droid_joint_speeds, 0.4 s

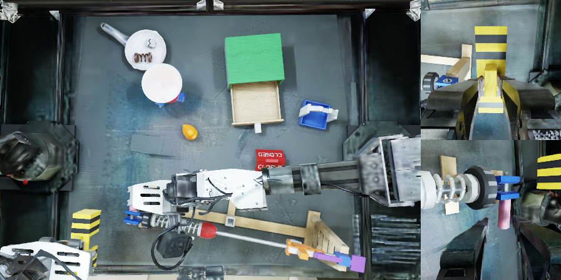R joints 6 22 -12 15 35 -91, -96 143 182, -23 67 -71, 11 74 66, 27. L joints -39 -17 13 -4 90 53, -179 257 250, -9 -1 -100, 5 100 -1, 13. Camera -9 -22 846, 7 2 -100, 1 -100 -2

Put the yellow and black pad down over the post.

[-0.15, -0.52, 0.47, 0.15, 0.08, -0.21, 0.58, 0.51, 0.33, -0.44, -0.03, 0.16, 0.69, 1.00]
